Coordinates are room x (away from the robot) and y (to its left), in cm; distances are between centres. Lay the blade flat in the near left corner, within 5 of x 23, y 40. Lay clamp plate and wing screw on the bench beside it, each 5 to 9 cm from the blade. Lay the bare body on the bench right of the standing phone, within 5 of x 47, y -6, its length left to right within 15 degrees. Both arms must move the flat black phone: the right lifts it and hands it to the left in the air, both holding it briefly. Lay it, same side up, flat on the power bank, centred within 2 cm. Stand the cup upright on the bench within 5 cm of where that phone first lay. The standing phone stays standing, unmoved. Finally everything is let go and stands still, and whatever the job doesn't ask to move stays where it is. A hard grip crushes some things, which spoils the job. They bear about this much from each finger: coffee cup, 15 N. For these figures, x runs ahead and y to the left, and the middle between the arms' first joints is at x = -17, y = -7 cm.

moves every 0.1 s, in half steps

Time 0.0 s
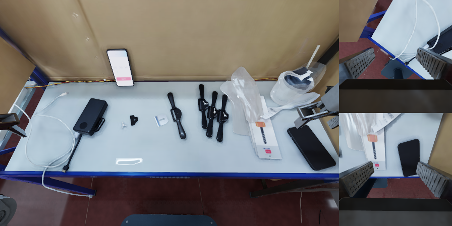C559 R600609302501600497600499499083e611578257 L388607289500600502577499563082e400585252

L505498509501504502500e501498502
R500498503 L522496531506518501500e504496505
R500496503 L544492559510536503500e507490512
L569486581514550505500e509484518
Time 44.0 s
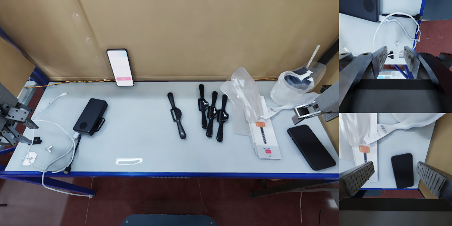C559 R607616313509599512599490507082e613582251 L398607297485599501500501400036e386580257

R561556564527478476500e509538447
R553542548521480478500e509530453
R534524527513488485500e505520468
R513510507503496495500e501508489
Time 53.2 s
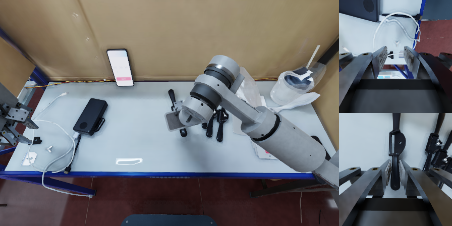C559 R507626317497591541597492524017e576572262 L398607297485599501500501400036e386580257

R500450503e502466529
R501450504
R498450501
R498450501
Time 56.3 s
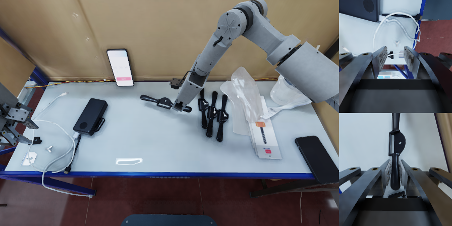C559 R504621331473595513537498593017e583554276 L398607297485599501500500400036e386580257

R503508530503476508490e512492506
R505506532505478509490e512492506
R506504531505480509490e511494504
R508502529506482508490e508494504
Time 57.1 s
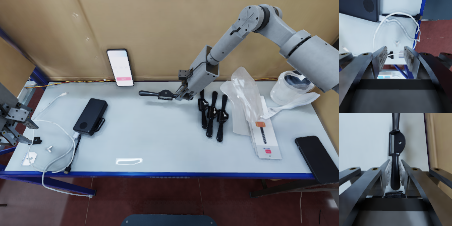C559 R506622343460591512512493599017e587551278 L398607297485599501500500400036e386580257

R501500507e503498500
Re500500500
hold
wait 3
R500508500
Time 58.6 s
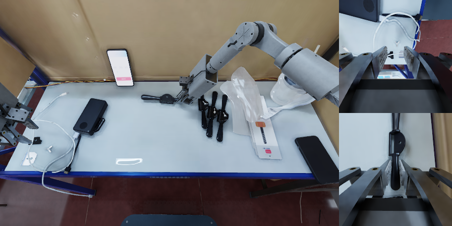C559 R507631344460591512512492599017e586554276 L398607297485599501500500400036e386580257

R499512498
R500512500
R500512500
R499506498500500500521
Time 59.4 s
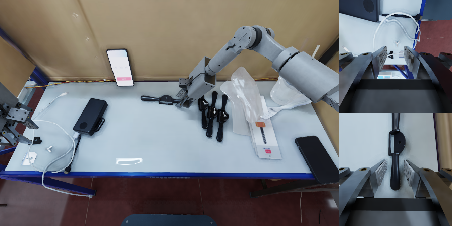C559 R506633344459590512511492599037e585555276 L398607297485599501500500400036e386580257

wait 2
R500488500
R502476499
R507454492
R517438486
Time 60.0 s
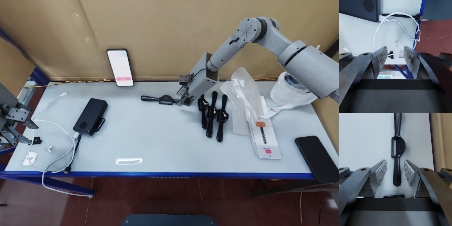C559 R507626342459590512512492599037e588554276 L398607297485599501500500400036e386580257

R520432484
R522434486
R519434485
R519434485
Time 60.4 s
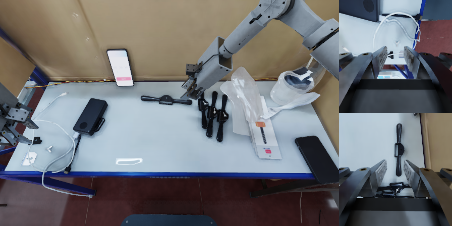C559 R511611338459590512512492599037e595551278 L398607297485599501500500400036e386580257

R512462493
R504492502
hold
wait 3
R497502500e502502499
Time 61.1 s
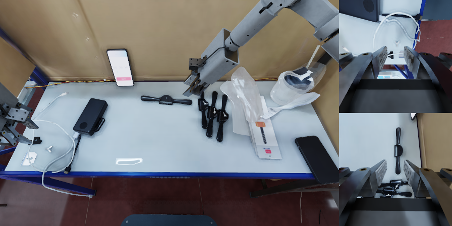C559 R512608338459590513512491599037e598550278 L398607297485599501500500400036e386580257

R490506500501500504500e502510496
R481512502505500509500e504522489
R474520503507500512500e508532484
R467524500507502515500e507540479
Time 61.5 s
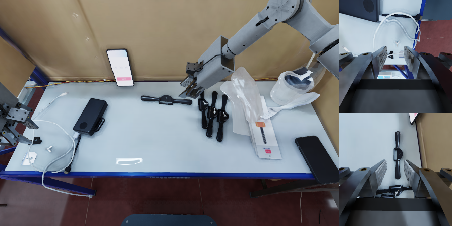C559 R508611339453586516513489598037e599555276 L398607297485599501500500400036e386580257

R462526500508502519500e509548473
R457526501510504523500e511556466
R459524499510506525500e512562457
R460518501512508529500e513566452
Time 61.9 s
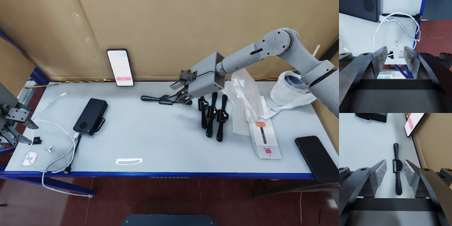C559 R499615340438574526519483597037e601567268 L398607297485599501500500400036e386580257

R466514502513512530500e516568442
R472506504515516532500e515570435
R485500504517518532500e516570426
R499494506517522532500e517568421
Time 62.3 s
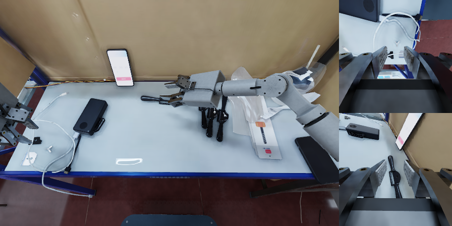C559 R493614342427553543537477590037e604581253 L398607297485599501500500400036e386580257

R516488508516526533500e515564415
R535480508517528532500e514560408
R557478508518532529500e513554403
R577474508517538528500e512548399
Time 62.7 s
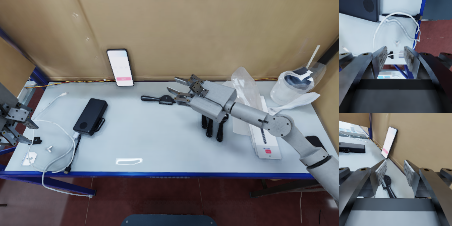C559 R503608345431527567562476574037e607593234 L398607297485599501500500400036e386580257

R598474505515540526500e510542396
R616470498519542524500e507536393
R633472492518544519500e507528393
R646474482516546518500e506520394
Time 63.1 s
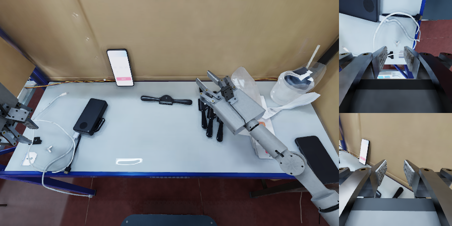C559 R530600345454504589587479546037e609600211 L398607297485599501500500400036e386580257

R656476472515548516500e504514395
R660480461513546513500e501508398
R660478451513544507500e498502403
R659480444512546506500e497498408
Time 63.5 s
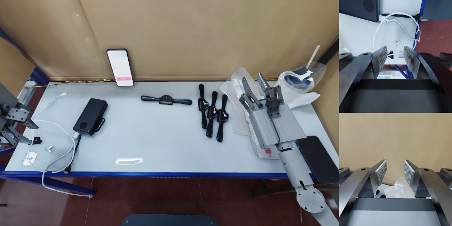C559 R565593337488491599598484510037e609602190 L398607297485599501500500400036e386580257

R649480437512542506500e496494417
R635480432510538503500e496490424
R622484432507536499500e495488432
R606484435507532499500e496488442
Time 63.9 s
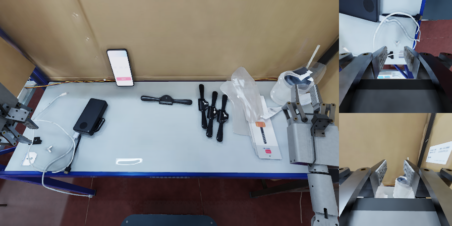C559 R594588322517483597597485480037e608600175 L398607297485599501500500400036e386580257

R587486442507526499500e496488452
R566488451504520499500e495490461
R547490463503514500500e496492472
R527496479503508500500e498496484
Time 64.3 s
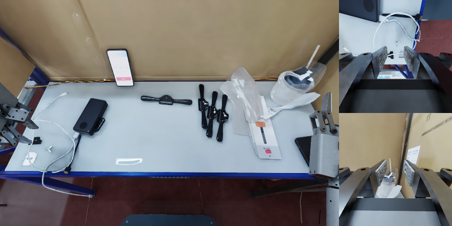C559 R607585313530479593593486467037e607598167 L398607297485599501500500400036e386580257

R509500493e499498496
hold
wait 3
R503506495498502494500e501498494
R517524479493506478500e508492478
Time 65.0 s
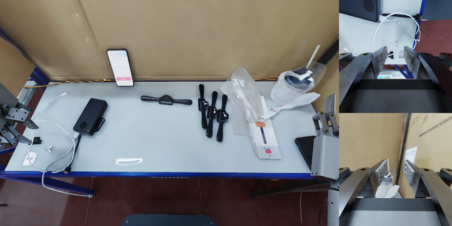C559 R608586311531478593592482465037e608597165 L398607297485599501500500400036e386580257

R532546457486508460500e516482459
R542564437481510444500e524472440
R545576419477510432500e527462431
R539586404472506423500e528454422
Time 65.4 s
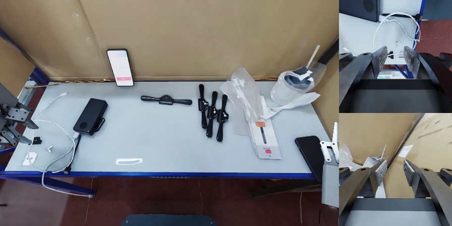C559 R616600296527478594570438465037e612591153 L398607297485599501500500400036e386580257

R533594393470500419500e530446421
R523600383468494421500e528440422
R517598380469490428500e523438429
R511590382471486437500e519440437
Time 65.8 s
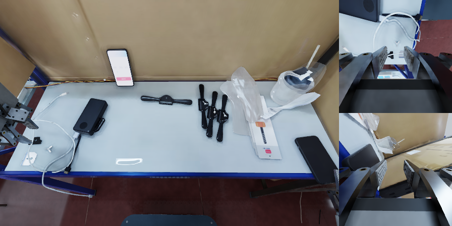C559 R620620271511489599524404486037e617579138 L398607297485599501500500400036e386580257

R506580391472484448500e515446448
R506560414479486463500e510458461
R504536446488492479500e507476479
R502514480497498492500e502490493
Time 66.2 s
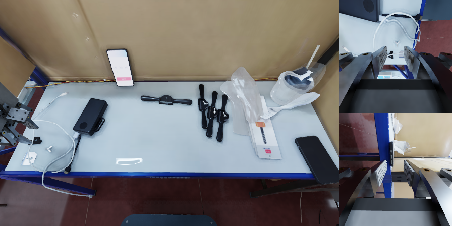C559 R621631256502500600500400500037e620571131 L398607297485599501500500400036e386580257

hold
hold
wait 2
R501506530e504514515
R500516584e509542547
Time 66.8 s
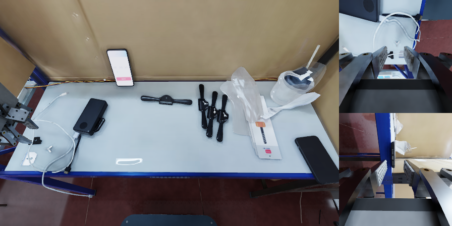C559 R621633261501501600500400501037e620573133 L398607297485599501500500400036e386580257

R498514595e509546554
R498502550e505522529
R499498511
hold
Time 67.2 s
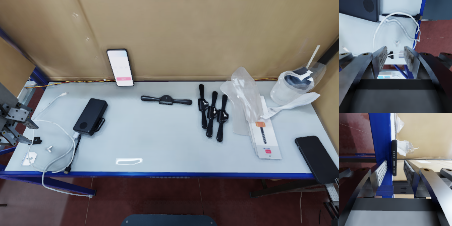C559 R621633270501500600500400500037e621579139 L398607297485599501500500400036e386580257

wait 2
R500500503
hold
R500500503
R501500504
R499500506
R499500506
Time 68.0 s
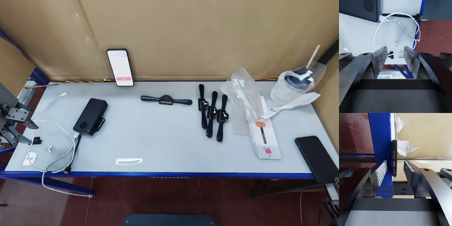C559 R621633271501500600500400500037e621579139 L398607297485599501500500400036e386580257

R501500504
R501500504
R499498506
R499500506
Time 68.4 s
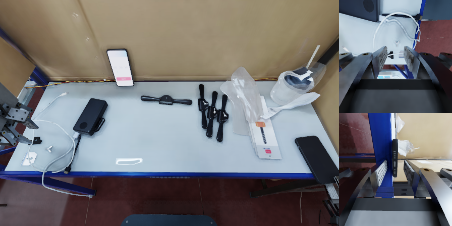C559 R621634272501500600500400500037e621579140 L398607297485599501500500400036e386580257

R499500506
R501498504
R501500504
R500500500
R500500500
R500500500
R499500498
hold
R500498497500500500487
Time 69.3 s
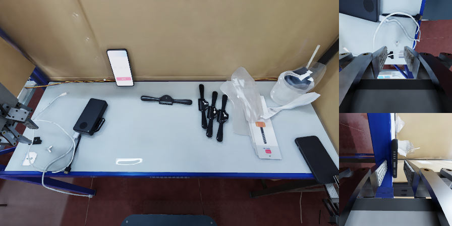C559 R621633272501500600500400500035e622579140 L398607297485599501500500400036e386580257

R500494497500500500487
R500496500500500500467
R500500500500500500479
R500500500500500500489
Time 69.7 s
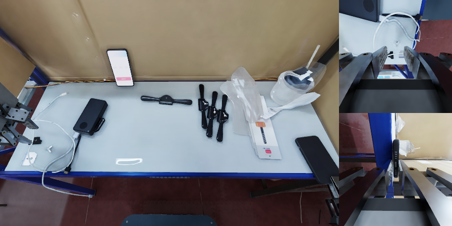C559 R621634272501501600500400501012e622579140 L398607297485599501500500400036e386580257

R500498500500500500489
R498498501500500500489
R498492501
R500484500
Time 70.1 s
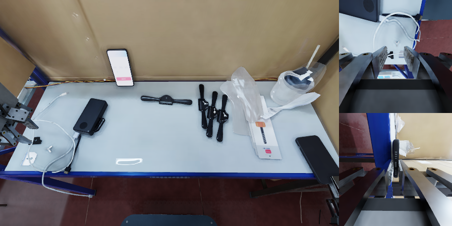C559 R621632272501501600500400501012e622578139 L398607297485599501500500400036e386580257

R502458499503500500490
R502436499506500501490
R500430500506500501490
R500430500504500499490
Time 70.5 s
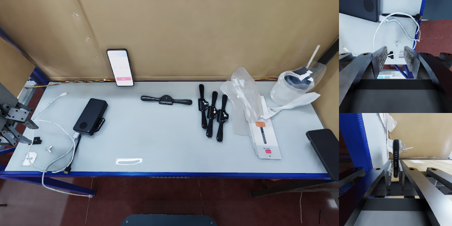C559 R621619272501497600500400497012e623574134 L398607297485599501500500400036e386580257

R499428498504500499490
R500430497506500501490
R500460497
R499492498
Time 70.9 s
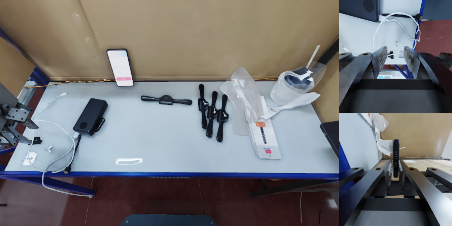C559 R621608272501494600500400494012e624569131 L398607297485599501500500400036e386580257

hold
hold
hold
R495502507e502504506
R479506522501500504490e504518518
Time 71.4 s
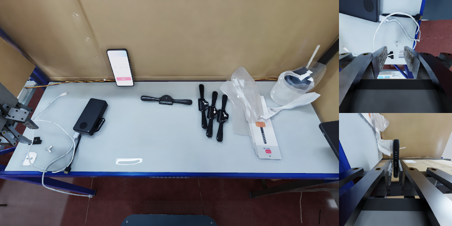C559 R621609273502494600501400494012e624571132 L398607297485599501500500400036e386580257

R456510542502498509490e504534535
R430514560503496513490e505548555
R406516574502494516490e506558572
R377516583501488514490e502564587
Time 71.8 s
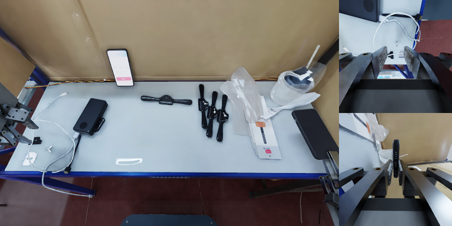C559 R604613287499493600510401493012e625581145 L398607297485599501500500400036e386580257

R349512590498482514490e502564603
R323504588497478512490e499562615
R306496576496472508490e493556625
R290488563498466504490e491546631
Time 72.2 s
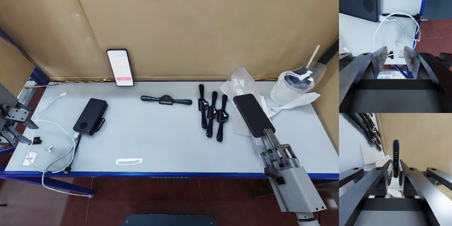C559 R565615304481496598517402500011e624593169 L398607297485599501500500400036e386580257

R285482544499462498490e488536634
R289478523499460493490e486526631
R304478503503460490490e483514625
R326478489505462486490e483506615
